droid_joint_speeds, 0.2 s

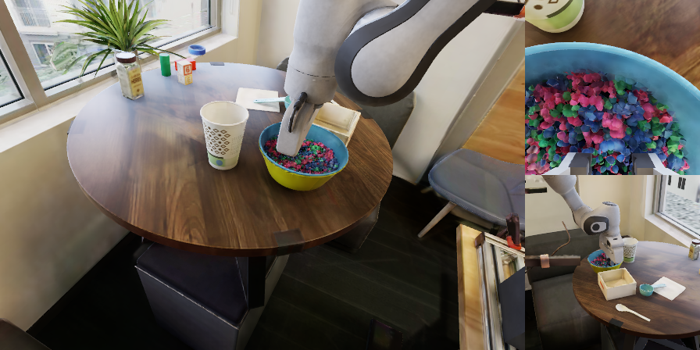R joints 1 33 4 -118 -6 150 46, 585 51 58, 0 -1 -100, 14 -99 1, 26. Camera 450 505 373, 30 -69 -66, -86 -49 12

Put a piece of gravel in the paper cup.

[-0.01, 0.00, 0.00, 0.00, 0.00, 0.00, 0.00, 0.65]
